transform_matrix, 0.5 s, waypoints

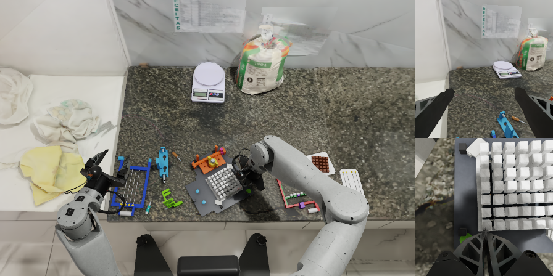R 432 -157 38, -13 22 -97, 88 48 -1, 0. L 461 292 272, 93 -28 -25, -28 -96 3, 82. Camera 8 12 1236, 47 -2 -88, -2 -100 2
right matrix: -0.463 0.877 -0.127 0.432 0.849 0.480 0.221 -0.157 0.255 -0.005 -0.967 0.038; gripper: 0.000
left matrix: 0.246 -0.283 0.927 0.461 -0.047 -0.959 -0.281 0.292 0.968 0.025 -0.249 0.272; gripper: 0.082

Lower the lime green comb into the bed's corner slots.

right matrix: -0.461 0.878 -0.125 0.443 0.849 0.478 0.225 -0.173 0.257 -0.003 -0.966 0.082
